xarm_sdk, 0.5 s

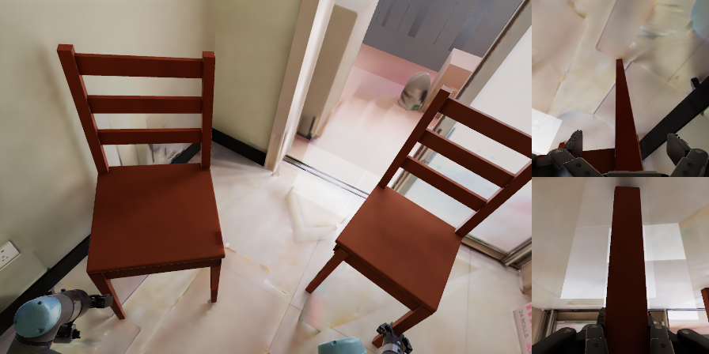R 356 -748 182, 65 -54 -53, 63 78 -2, 36. L 379 353 409, 47 -2 -88, 1 100 -2, 88. Camera -10 8 1447, 66 -15 -74, -5 -99 16
right.set_servo_cartesian([356.3, -747.8, 182.0, -178.1, 58.0, 142.4])
right.set_gripper_position(347)
left.set_servo_cartesian([378.6, 353.5, 409.2, -178.8, 28.2, 179.9])
left.set_gripper_position(849)

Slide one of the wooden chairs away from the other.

right.set_servo_cartesian([357.1, -753.9, 180.2, -178.3, 57.6, 143.5])
right.set_gripper_position(0)
left.set_gripper_position(850)
